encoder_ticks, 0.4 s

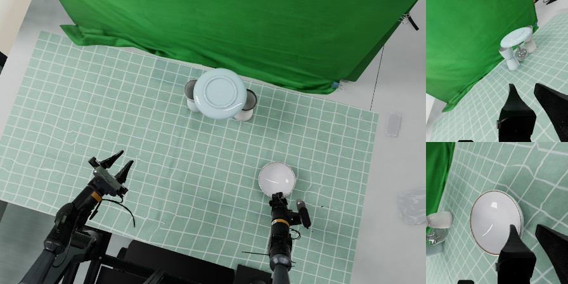R joints -1 86 -22 -6 -9 63, 309 -298 40, 64 -1 -77, -66 -52 -54, 37. L joints -2 51 -17 53 -21 -16, 286 219 210, 89 -33 -31, -44 -76 -48, 36. Camera 209 -82 1299, 18 5 -98, 27 -96 0
2033,3029,1803,1984,1948,2767,37,2021,2624,1852,2647,1808,1866,36

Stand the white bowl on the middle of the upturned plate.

2032,3079,1785,1995,1902,2754,36,2021,2624,1852,2647,1808,1866,36
